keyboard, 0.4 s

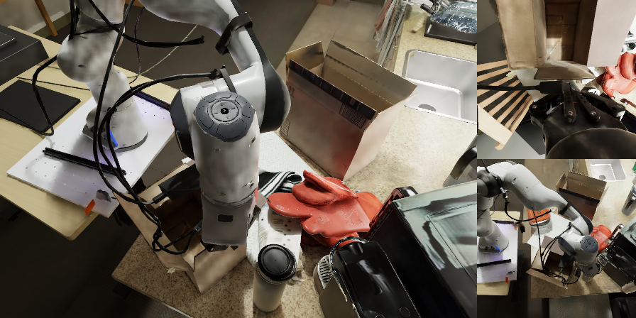R -12 585 267, 0 100 -1, 75 0 66, 0. Camera 845, 0 77 64, 100 0 0

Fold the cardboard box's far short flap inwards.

> a2 w2
